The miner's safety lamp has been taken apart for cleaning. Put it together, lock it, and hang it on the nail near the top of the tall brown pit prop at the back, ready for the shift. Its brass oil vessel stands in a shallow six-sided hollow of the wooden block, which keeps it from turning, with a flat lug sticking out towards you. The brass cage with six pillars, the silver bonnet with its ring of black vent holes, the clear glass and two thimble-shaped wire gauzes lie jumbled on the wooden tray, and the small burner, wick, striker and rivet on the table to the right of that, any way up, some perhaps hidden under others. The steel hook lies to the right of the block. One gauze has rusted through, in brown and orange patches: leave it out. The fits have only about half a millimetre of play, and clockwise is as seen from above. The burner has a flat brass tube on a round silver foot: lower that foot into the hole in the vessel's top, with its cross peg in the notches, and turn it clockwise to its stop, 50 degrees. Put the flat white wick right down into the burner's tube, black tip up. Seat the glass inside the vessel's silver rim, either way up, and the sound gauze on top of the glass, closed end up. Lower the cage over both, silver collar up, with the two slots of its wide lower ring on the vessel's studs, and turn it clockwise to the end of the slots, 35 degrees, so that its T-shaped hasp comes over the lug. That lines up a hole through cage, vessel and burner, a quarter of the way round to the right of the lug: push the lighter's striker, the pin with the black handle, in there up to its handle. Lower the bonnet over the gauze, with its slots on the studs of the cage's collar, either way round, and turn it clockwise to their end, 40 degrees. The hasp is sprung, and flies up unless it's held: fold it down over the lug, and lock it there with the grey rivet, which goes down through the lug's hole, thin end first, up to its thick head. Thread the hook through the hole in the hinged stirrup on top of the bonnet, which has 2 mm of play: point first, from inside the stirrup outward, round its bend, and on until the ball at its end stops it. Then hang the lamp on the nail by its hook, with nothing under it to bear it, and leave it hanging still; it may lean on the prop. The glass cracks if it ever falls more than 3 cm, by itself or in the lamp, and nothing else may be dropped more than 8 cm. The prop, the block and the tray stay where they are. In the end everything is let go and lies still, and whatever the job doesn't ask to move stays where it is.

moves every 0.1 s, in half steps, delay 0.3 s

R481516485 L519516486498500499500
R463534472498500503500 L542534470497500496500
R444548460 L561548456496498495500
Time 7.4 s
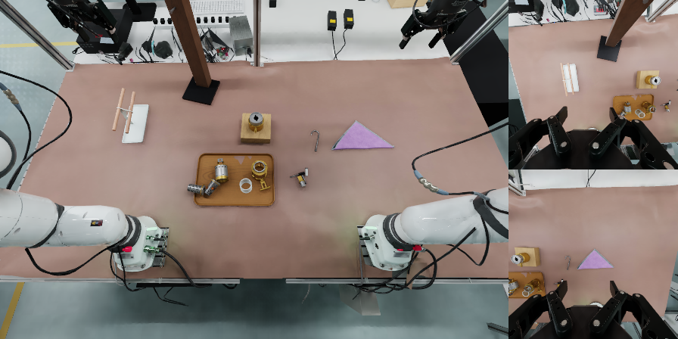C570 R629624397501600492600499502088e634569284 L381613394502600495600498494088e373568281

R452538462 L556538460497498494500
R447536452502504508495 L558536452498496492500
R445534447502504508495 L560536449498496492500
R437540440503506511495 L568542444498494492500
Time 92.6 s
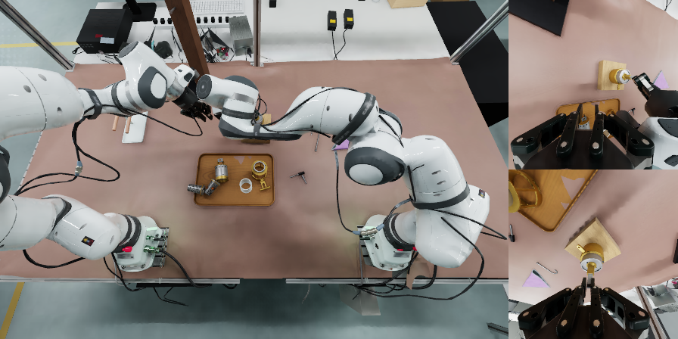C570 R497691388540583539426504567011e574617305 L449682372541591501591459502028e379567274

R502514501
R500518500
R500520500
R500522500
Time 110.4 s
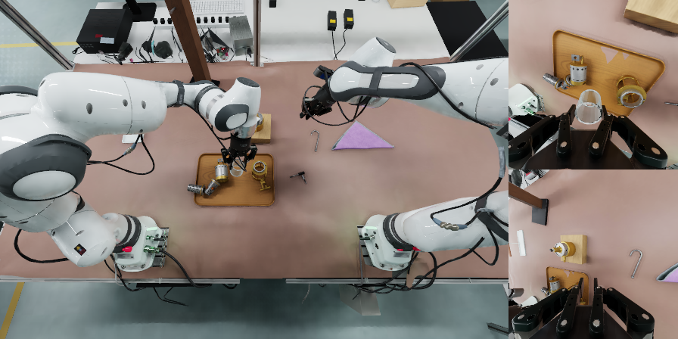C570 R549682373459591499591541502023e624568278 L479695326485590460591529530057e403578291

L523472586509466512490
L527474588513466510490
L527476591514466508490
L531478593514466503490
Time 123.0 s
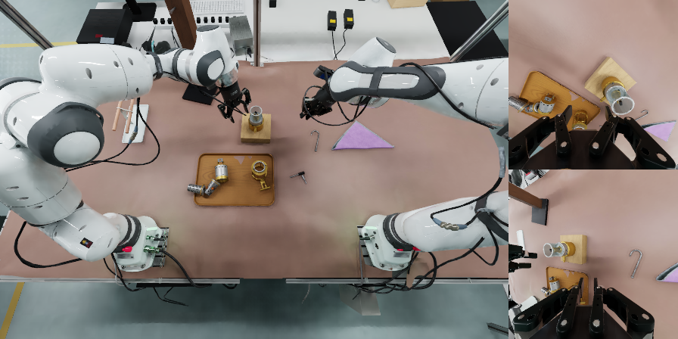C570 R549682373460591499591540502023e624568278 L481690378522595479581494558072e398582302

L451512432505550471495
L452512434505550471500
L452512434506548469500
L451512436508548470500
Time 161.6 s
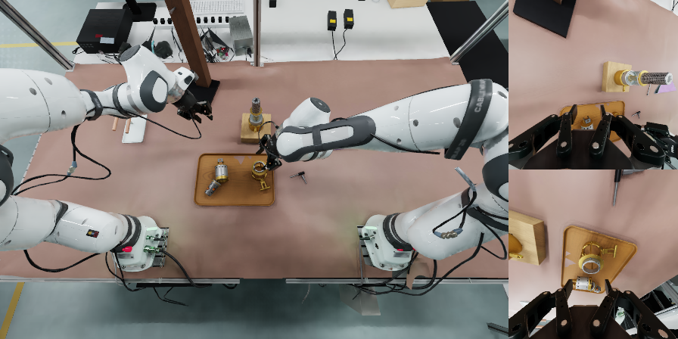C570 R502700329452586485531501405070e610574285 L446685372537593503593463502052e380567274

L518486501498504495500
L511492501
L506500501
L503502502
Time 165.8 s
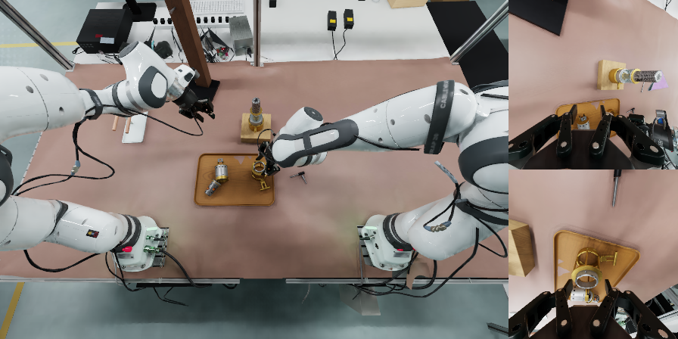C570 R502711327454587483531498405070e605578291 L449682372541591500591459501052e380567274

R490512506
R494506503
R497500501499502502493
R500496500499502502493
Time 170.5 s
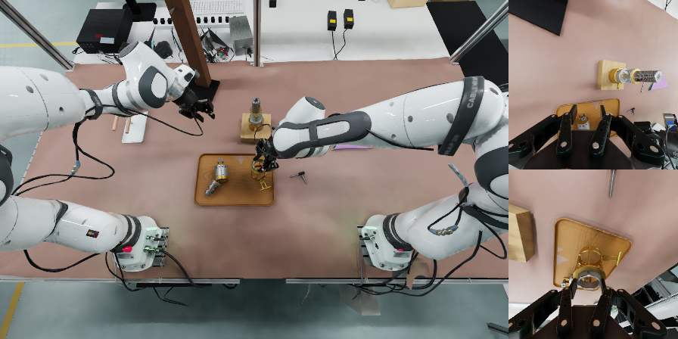C570 R499695324452583471537489408052e610574286 L449682372541591500591459501052e380567274

R472346560468498505490
R473356579475498504490
R476378606487496502490
R480400626497494498490
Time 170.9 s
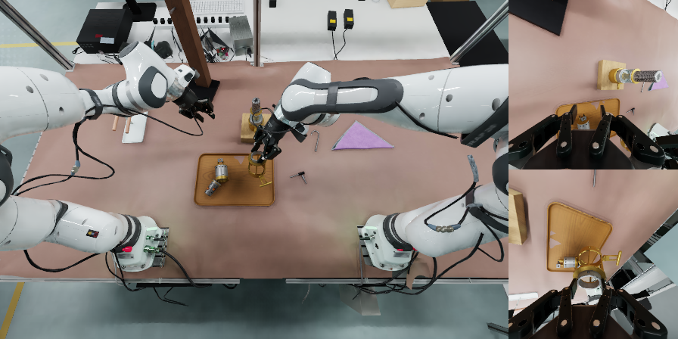C570 R498673325450574456541476412052e614572284 L449682372541591500591459501052e380567274

R485436634506496494490
R488460633509496491490
R489476627512498491490
R492488594509500489490
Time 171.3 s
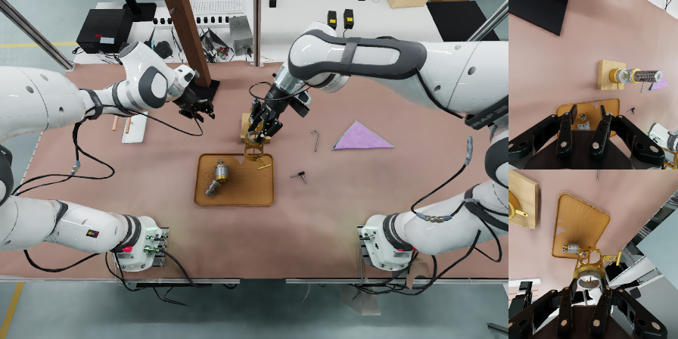C570 R496654336448570451546474415052e614573289 L449682372541591500591459501052e380567274

R494490593511500488490
R498490599514500487490
R501488613518500487490
R500492594513502489490
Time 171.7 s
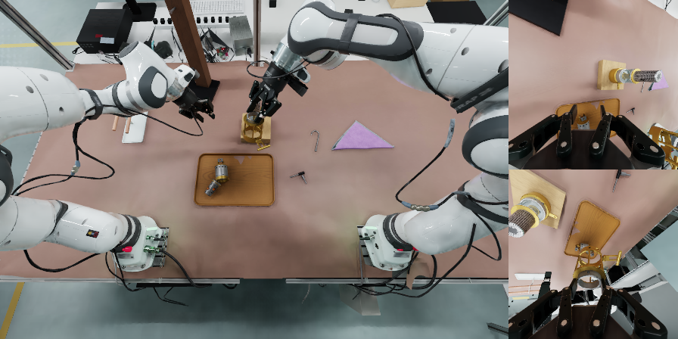C570 R495649351449573454548480415052e612578297 L449682372541591500591459501052e380567274

R499494598516504488490
R500498603518502487490
R501498613523502488490
R500500591516502488490
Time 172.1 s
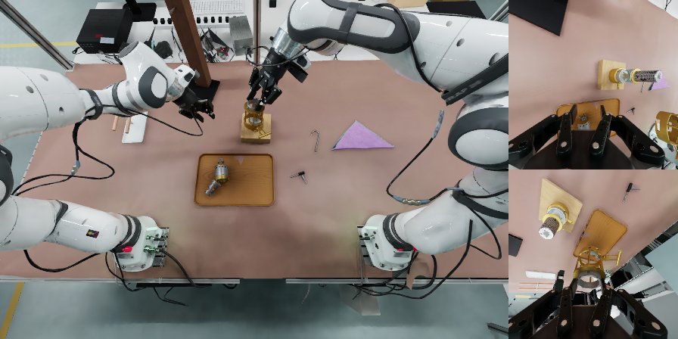C570 R495646363451577459550487414052e610581302 L449682372541591500591459501052e380567274

R499504593516502488490
R500508591517502489490
R500508594517502489490
R502508588517502489490
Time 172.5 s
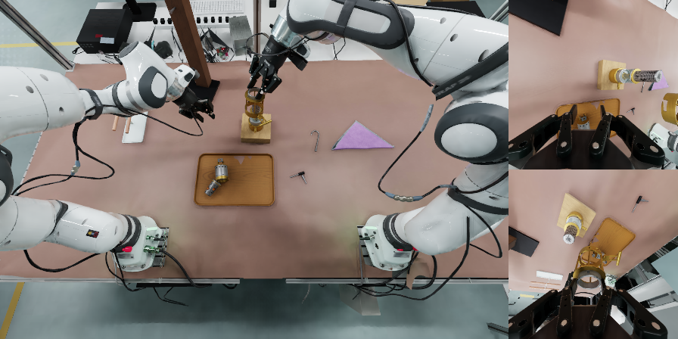C570 R496645374452581466551494414052e608585306 L449682372541591500591459501052e380567274

R502510579515502490490
R501520560512502491490
R501526544509502491490
R502532533507502492490
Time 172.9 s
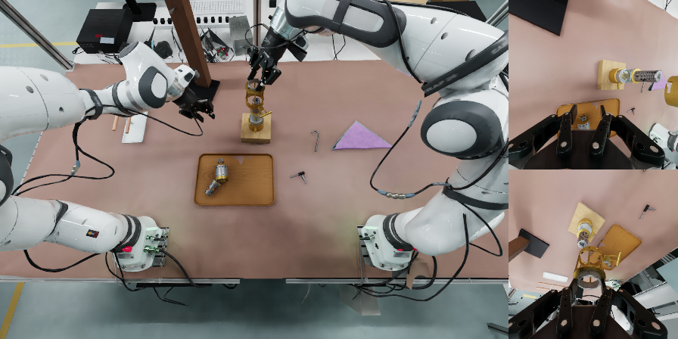C570 R496644383453584471551499414052e606589310 L449682372541591500591459501052e380567274

R503526531507502492490
R503526531507504492490
R503528531507504492490
R503526531507504492490
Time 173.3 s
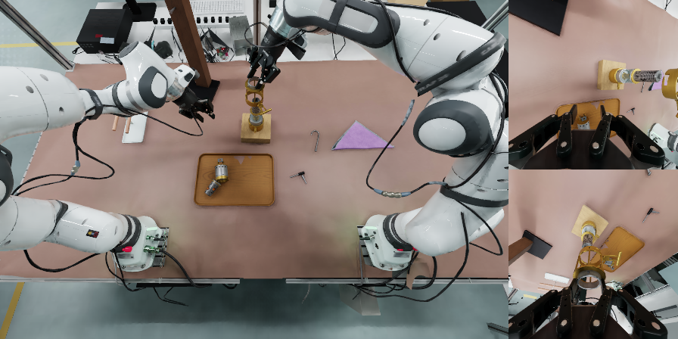C570 R496646385454584472552499414052e605591312 L449682372541591500591459501052e380567274

R503528531508504493490
R502528529508504493490
R502524529508504493490
R503522527509506491490
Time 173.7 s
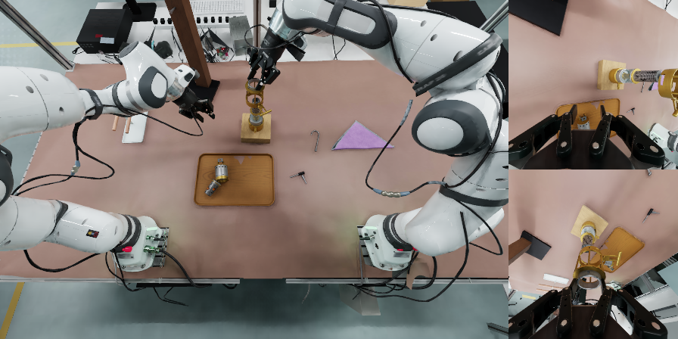C570 R496648385454584471552499415052e605591312 L449682372541591500591459501052e380567274

R503518527509506491490
R505518528509506491490
R506516526508504490490
R508516527507506492490
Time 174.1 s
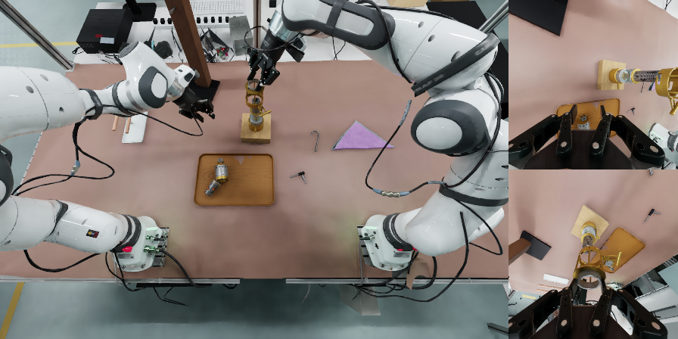C570 R495649385454584471552499415052e605592312 L449682372541591500591459501052e380567274

R504512523506506494490
R499508518502506497490
R497504510
R495500504
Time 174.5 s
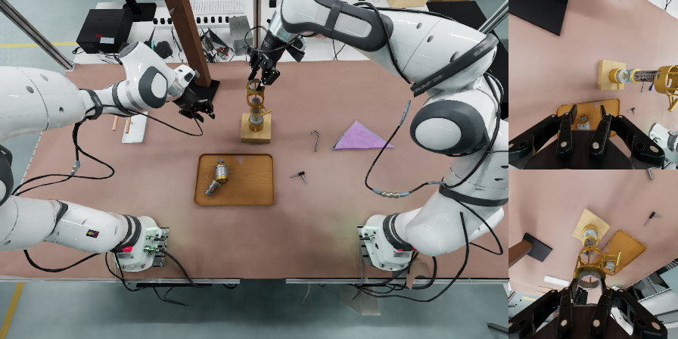C570 R497651387456586474552501414052e604592312 L449682372541591500591459501052e380567274

R496496503
R496496503
hold
hold
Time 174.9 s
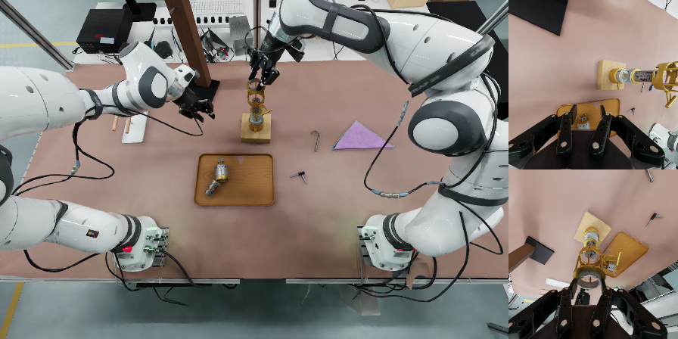C570 R496652389456586475550500413052e604592313 L449682372541591500591459501052e380567274

hold
R503500495
R503500495
R503498495
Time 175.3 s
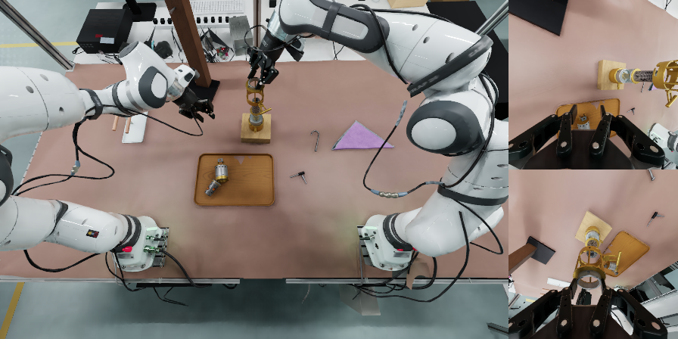C570 R496651389456586476549501413052e604593313 L449682372541591500591459501052e380567274

R503498495
R502498497
hold
hold
hold
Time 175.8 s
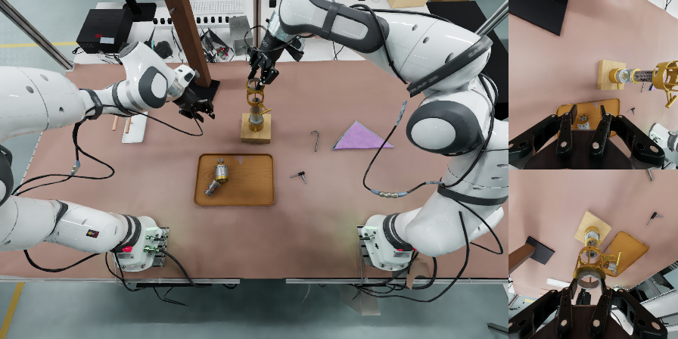C570 R496652389456586475550500413052e604593313 L449682372541591500591459501052e380567274

R504500497
R505502496501500498490
R505510496
R505518496
R505530496
R504542497
R503550499
R501554503
R502554505
R502550505
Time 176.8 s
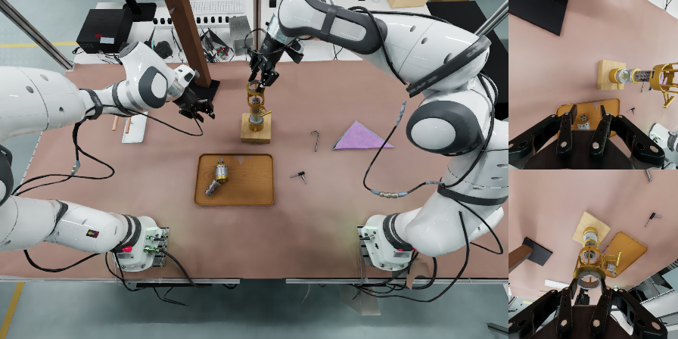C570 R496654388457587474550499413052e603593313 L449682372541591500591459501052e380567274

R503540504505498503490
R503532504505496503490
R503528504505496503490
R503526504505496503490
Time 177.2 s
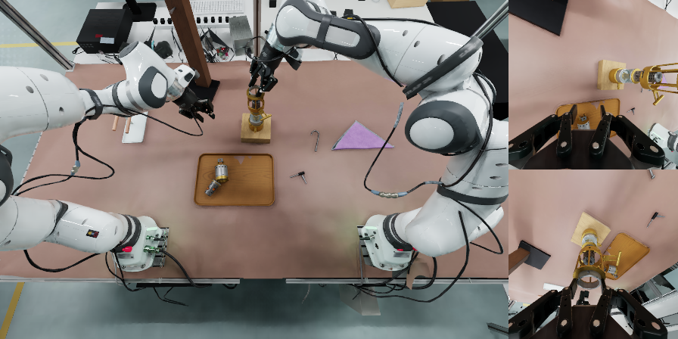C570 R496661388458587474548497413052e603594314 L449682372541591500591459501052e380567274

R503528504505496503490
R503528504505496503490
R502526505505496503490
R502522505504496505490
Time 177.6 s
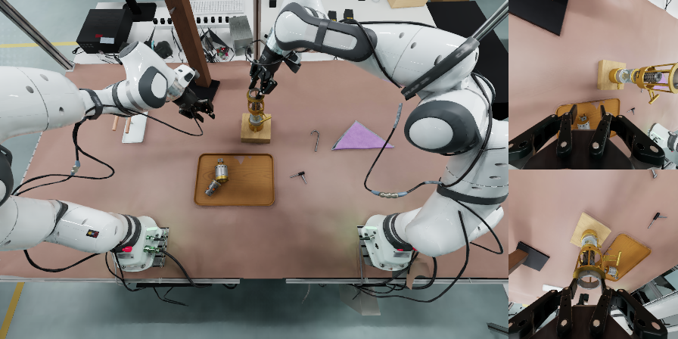C570 R496664388458587474549497413052e603594314 L449682372541591500591459501052e380567274

R502518505504496505490
R502514505504496505490
R503512504504498505490
R503510504504498505490
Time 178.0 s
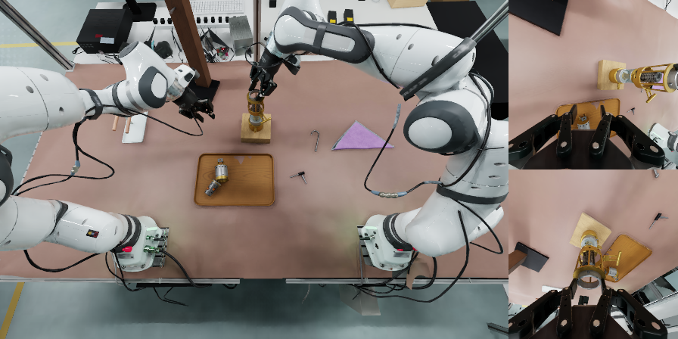C570 R496666388458587474549497413052e603594314 L449682372541591500591459501052e380567274

R503508502
R505504498
R504498497
R503492495
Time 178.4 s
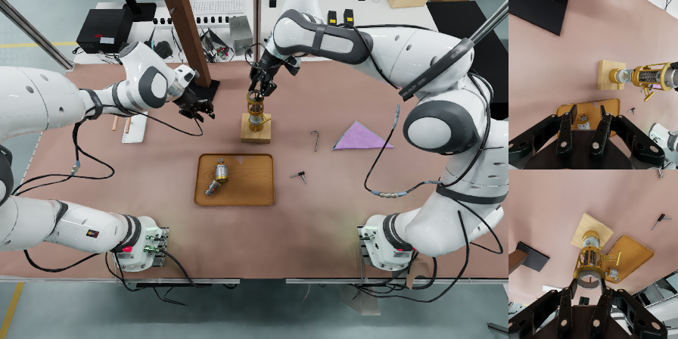C570 R496667389457587475549499413052e603594314 L449682372541591500591459501052e380567274

R501490494
R499490493
R499492493
R500496496
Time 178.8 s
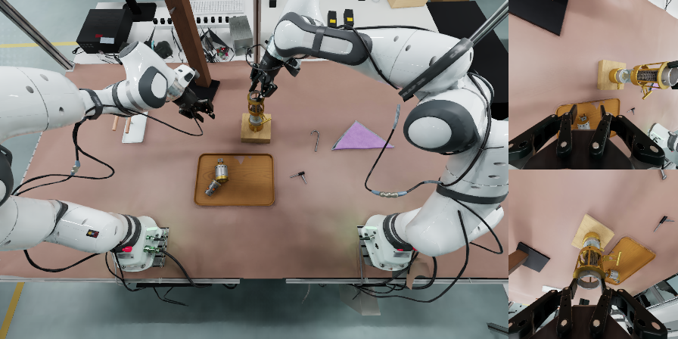C570 R497669389457587475550500413052e603594314 L449682372541591500591459501052e380567274

hold
hold
hold
hold
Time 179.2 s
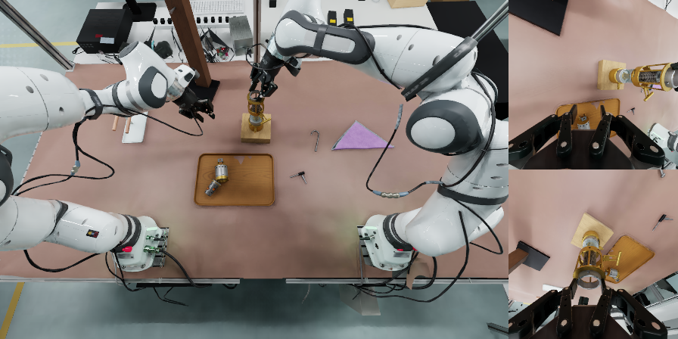C570 R497667388456587475550500413052e604593313 L449682372541591500591459501052e380567274

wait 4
R498502503
R498506503
R498508503
R496512503
R496516503
R495518502
R495520502
R495522502
R495522502
